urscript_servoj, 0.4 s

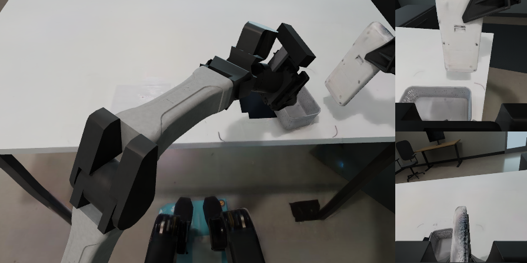R joints -26 97 84 -9 -42 -2, 475 -361 220, 91 30 -28, 24 -95 -22, 20. L joints -39 129 117 -16 28 19, 442 -190 134, 31 -85 -43, -95 -31 -8, 36. Camera -14 28 614, 60 -1 -80, -1 -100 1
servoj([-0.4565, 1.6970, 1.4637, -0.1608, -0.7365, -0.0406]) # right
rq_move(188) # right
servoj([-0.6754, 2.2569, 2.0335, -0.2874, 0.4809, 0.3390]) # left
rq_move(132) # left

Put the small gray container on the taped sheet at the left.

servoj([-0.4608, 1.6383, 1.4769, -0.0976, -0.7083, -0.0661]) # right
rq_move(255) # right
servoj([-0.7122, 2.3810, 2.1432, -0.3217, 0.4627, 0.3311]) # left
rq_move(131) # left
